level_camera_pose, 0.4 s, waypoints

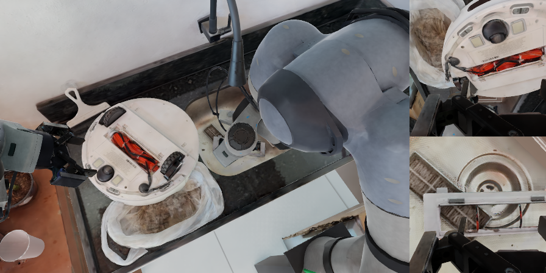R 124 906 396, 11 94 33, 99 -6 -13, 88. L -277 579 225, 41 88 22, -49 1 87, 88. Camera 947, 0 90 44, 100 0 0
R531726349511594533599494487088 L431645306541588522451501587088

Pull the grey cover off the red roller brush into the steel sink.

R532712347514587548598492484088
